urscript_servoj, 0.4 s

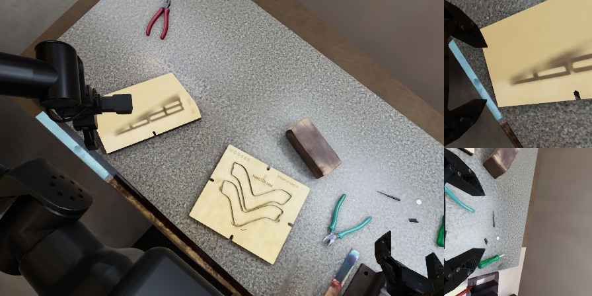R joints 1 -18 -18 -136 8 73 45, 482 -338 154, 78 21 -59, 28 -96 3, 103. L joints -21 113 -59 -132 71 56 -5, 116 498 35, -18 11 -98, -60 -80 2, 103. Camera 204 34 930, 16 15 -98, 69 -72 0
servoj([0.0251, -0.3164, -0.3116, -2.3752, 0.1450, 1.2718, 0.7918]) # right
rq_move(0) # right
servoj([-0.3695, 1.9670, -1.0268, -2.3110, 1.2412, 0.9838, -0.0920]) # left
rq_move(0) # left

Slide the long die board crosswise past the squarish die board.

servoj([-0.4587, 2.0166, -1.1652, -2.2411, 1.5607, 0.9160, 0.0903]) # left
rq_move(1) # left
